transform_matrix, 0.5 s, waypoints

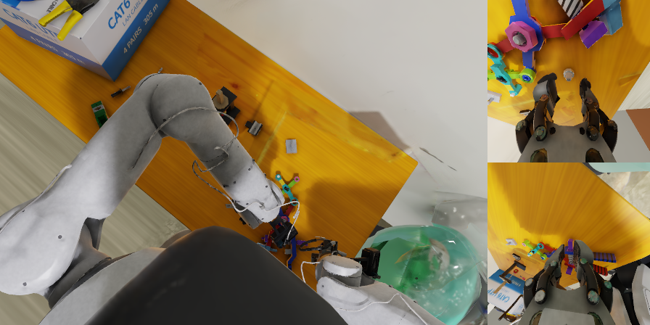R 311 -156 88, 28 8 -96, -82 -50 -28, 16. L 281 57 39, 0 1 -100, -98 19 0, 40. Camera 182 20 1039, 19 16 -97, 63 -78 0
right matrix: 0.502 -0.820 0.276 0.311 -0.862 -0.502 0.076 -0.156 0.076 -0.275 -0.958 0.088; gripper: 0.016
left matrix: -0.187 -0.982 0.001 0.281 -0.982 0.187 0.005 0.057 -0.005 0.000 -1.000 0.039; gripper: 0.040

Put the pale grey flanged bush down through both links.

right matrix: 0.501 -0.820 0.276 0.312 -0.862 -0.501 0.075 -0.156 0.077 -0.276 -0.958 0.088
left matrix: -0.195 -0.981 0.001 0.281 -0.981 0.195 0.006 0.057 -0.006 0.001 -1.000 0.016; gripper: 0.034
